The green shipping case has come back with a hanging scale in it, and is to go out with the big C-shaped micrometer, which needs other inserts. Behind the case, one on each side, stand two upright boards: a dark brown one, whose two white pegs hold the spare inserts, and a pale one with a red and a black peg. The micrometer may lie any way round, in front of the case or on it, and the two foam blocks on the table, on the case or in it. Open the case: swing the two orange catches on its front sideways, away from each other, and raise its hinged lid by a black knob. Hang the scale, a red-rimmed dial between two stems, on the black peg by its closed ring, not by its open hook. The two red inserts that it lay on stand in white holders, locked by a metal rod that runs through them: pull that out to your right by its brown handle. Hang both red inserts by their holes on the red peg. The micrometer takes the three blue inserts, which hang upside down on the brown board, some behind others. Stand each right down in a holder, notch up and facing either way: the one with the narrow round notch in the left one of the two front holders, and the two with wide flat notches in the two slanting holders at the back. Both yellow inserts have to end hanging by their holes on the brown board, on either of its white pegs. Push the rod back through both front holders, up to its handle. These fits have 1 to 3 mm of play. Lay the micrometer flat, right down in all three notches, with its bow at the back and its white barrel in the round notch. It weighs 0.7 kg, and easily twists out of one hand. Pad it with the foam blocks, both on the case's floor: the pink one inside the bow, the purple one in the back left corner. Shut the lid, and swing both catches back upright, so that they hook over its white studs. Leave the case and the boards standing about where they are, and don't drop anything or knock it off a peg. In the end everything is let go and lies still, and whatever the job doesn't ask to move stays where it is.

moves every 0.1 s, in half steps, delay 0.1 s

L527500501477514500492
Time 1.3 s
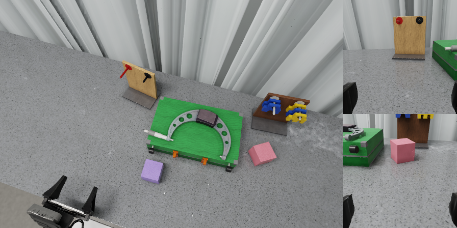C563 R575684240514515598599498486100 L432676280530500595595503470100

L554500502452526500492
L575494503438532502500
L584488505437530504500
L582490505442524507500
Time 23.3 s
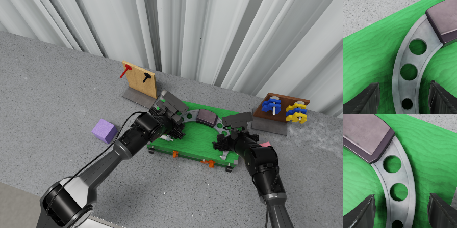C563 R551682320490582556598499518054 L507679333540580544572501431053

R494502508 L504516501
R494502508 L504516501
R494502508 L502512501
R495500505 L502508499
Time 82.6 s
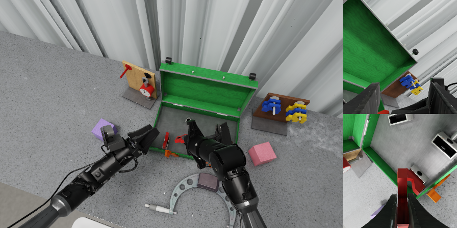C563 R513668312463578550520559422009 L489649313575491566536422448052

R453424525493534599492
R455416524494536601492
R459412525494538601492
R466412528494538595492
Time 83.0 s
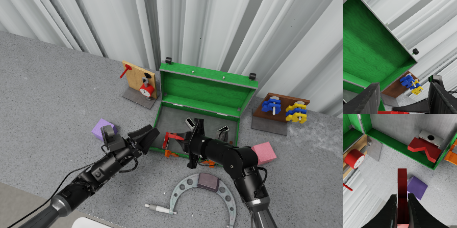C563 R507664312441563550482550415009 L489649313575491566536422449052

R473416530495538588492
R483422529497534573492
R491430527498530563492
R498438525502524545492
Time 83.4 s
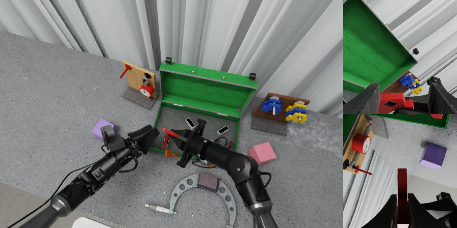C563 R502659313430546555457534416009 L489649313575491566537422449052

R502446524504518532492
R506452521507516525492
R505454519506514523492
R506456521506514521492
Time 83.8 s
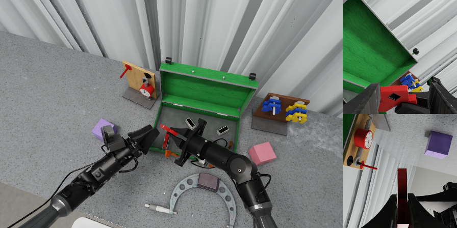C563 R501657314428540557450528418009 L489649313575491566537422449052

R506456521506514521492
R505462517505512519492
R503468512504508515492
R500480506501504510492
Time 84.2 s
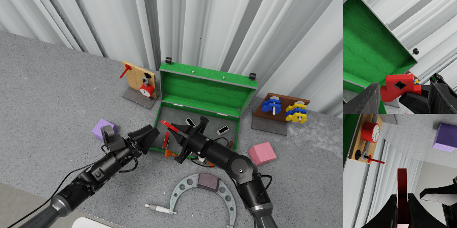C563 R501653316429535561445527421010 L489649313575491566537422449052

R499490502500502506492
R498496501
hold
hold
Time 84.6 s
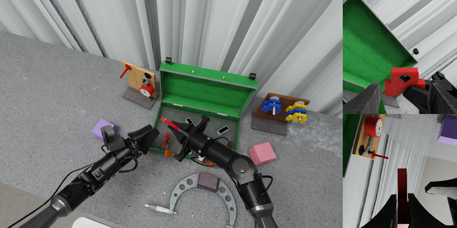C563 R501651317429532563443526422010 L489649313575491566537422449052

hold
hold
L516496514
L532492527
L540490533
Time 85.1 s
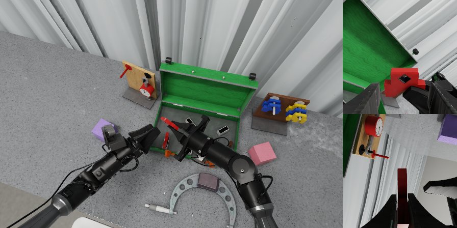C563 R501651317429532563443526422010 L490648314575491566536422448052

L538492533501500498500
L528494526
L522494519
L513492509
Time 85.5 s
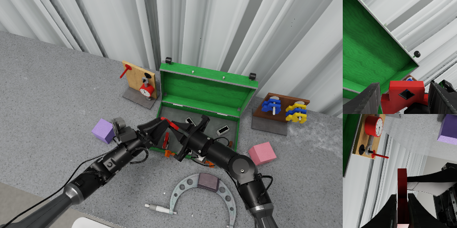C563 R501651317429532563443526422010 L496648320575492566536422449052

L505490503
L500492500
L499492498
L499492498
L499492498
L499492498
L499494498
L499494498
L499494498
L499494498
L499496498
L499496498
L499496498
L499496498
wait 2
L500498500500500500468
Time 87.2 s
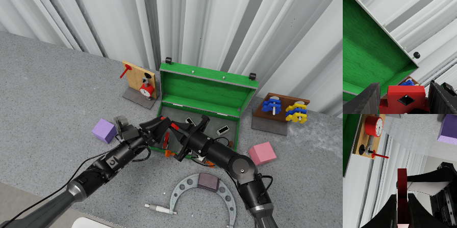C563 R501651317429532563443526422010 L498648321575491566536422448052

L500498500500500500468
L500500500500500500482
L498500501500500500485
L498500501500500500485
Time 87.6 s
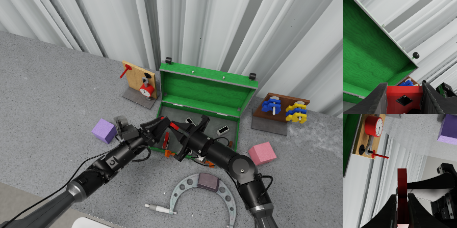C563 R501651317429532563443526422010 L498647320575491566536422448035

L498500501500500500485
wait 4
R499500498500500500517
R499500498500500500517
R500500500500500500513
hold
hold
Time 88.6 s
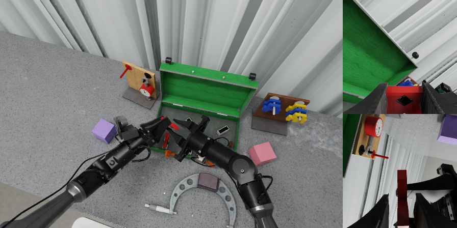C563 R501651317429532563443525422025 L498647320575491566536422448035

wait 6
R517492485 L465512530506492521490
R534486470 L427524561513486540490
R544484462 L398530583517480556490
R544484463 L389532589518480561490
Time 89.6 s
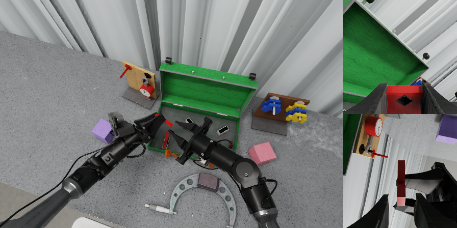C563 R504650314429532563443526422026 L491649326573497568547430446035

R535490474 L390534591517478564490
R526496481 L388538594515478564490
R516504490 L385546597513476565490
R510508497 L379550598513474563490
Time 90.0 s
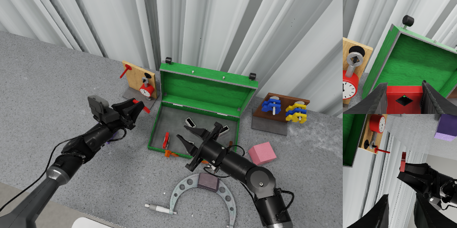C563 R509646309429531563443527423026 L474652339566511574571458443035

R504510501 L380548602513472563490
R505512503 L379546607515470564490
R505510503 L410534596511474549490
R505510503 L440526584507478535490
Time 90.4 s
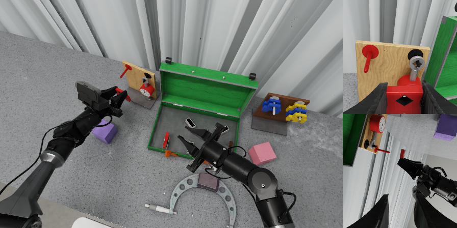C563 R510646308429531563443527423026 L458658354554523581584489447035

R503510503 L467514565503482520490
R501508502 L482508550501486510490
R501508502 L483504531500488506490
R501506502 L484502519497488505490
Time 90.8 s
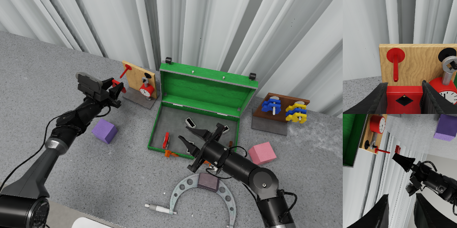C563 R510646308429531563443526422026 L455661363549525584587499450035

R501506502 L482500511497488503490
R499504502 L480498511499486502490
L478500512499486502490
L478500510499486502490
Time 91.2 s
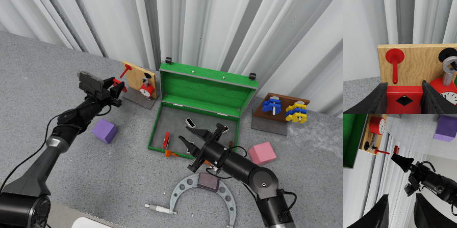C563 R510647309429531563443526422026 L455661364549526583586499449035

L480500510499488502490
L485500506499492502490
L493498504
hold
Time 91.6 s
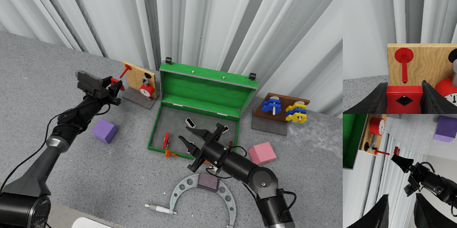C563 R510647309429532563443526422026 L453661365544527586589500454035

hold
hold
hold
L506502507
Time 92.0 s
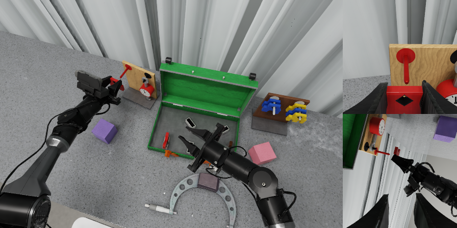C563 R510647309429532563443526422026 L453661365544527586589500455035

L512506513503500503490
L514506515
L512506513
L505502509
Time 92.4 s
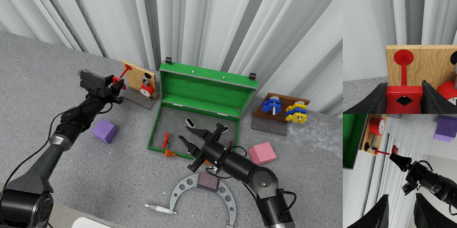C563 R510647309429532563443525422026 L454662367543527586589502454035

hold
hold
hold
hold
hold
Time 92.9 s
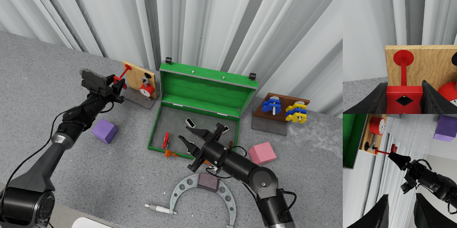C563 R510647309429532563443525422026 L455662368543527586589502455035

L500500500
L501500502
hold
L502500501
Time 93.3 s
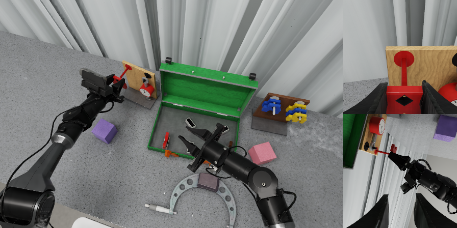C563 R510647309429532563443525422026 L455662368543527586589502455035

L502500501
hold
L502502501
L503500503
L503500503
hold
L502500501
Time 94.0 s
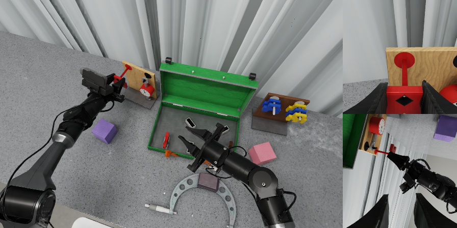C563 R510647309429532563443525422026 L455662369543527586589502455035

hold
L502500501
L502502501
L503502503
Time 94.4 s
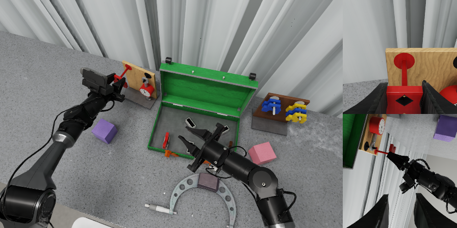C563 R510647309429532563443525422026 L455662369543527586589502455035

hold
L501500504
hold
L501498502
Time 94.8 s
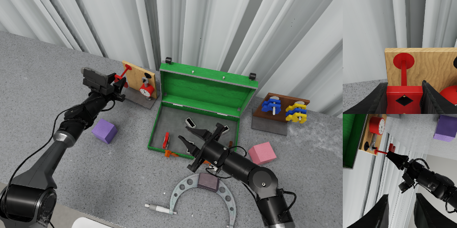C563 R510647309429532563443525422026 L456662370543527586589502455035

L501498502
L503498503
hold
hold
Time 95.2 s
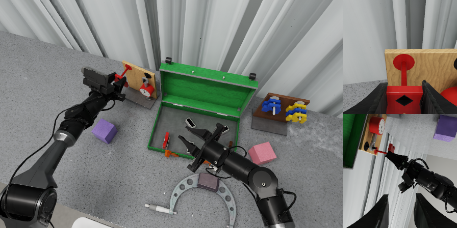C563 R510647309429532563443525422026 L456662370543527586589502455035

L501498502
L501498504
hold
hold
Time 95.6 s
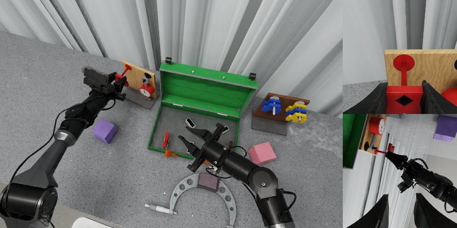C563 R510647309429532563443525422026 L456662370543527586589502455035

L502500501
L501500504
hold
hold
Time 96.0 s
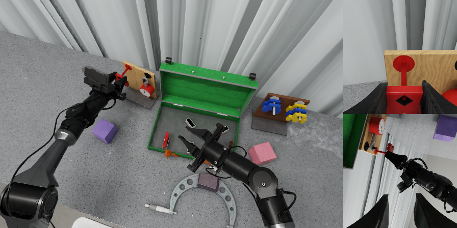C563 R510647309429532563443525422026 L456662371543527586589502455035

hold
hold
L504498507
L508498514
L511498520
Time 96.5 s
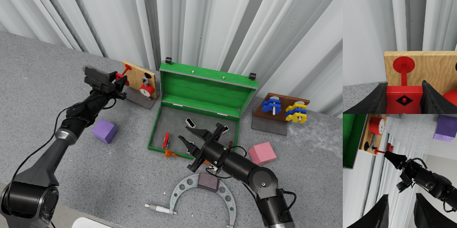C563 R510647309429532563443525422026 L457662372543527586589502455035

L512498522
L510498522
L509498518
L506498515
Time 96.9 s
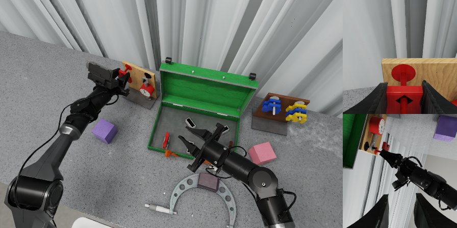C563 R510647309429532563443525422026 L459663375544527586589502454035

L503496510
L500496506501498502517
L499496502501498502517
L496496501501498502512
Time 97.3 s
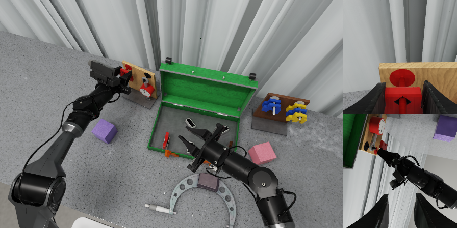C563 R510647309429532563443525422026 L460663377544527586589502454044

L494498500
L494498500
L494498502
L494498502
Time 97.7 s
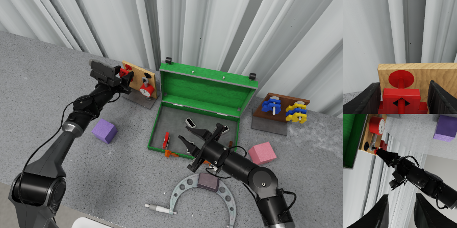C563 R510647309429532563443525422026 L460663377544527586589502454051

L487492483
L479488466
L468488442
L462484427
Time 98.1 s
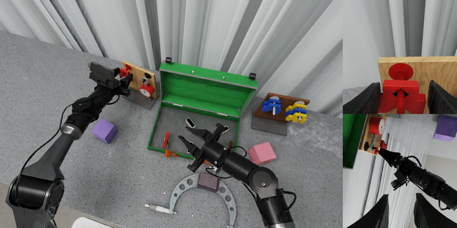C563 R510647309429532563443525422026 L459663374543529585589503454051

L481492412499494498500
L507502401495490497500
L550518392482486501500
L584532387470484504500
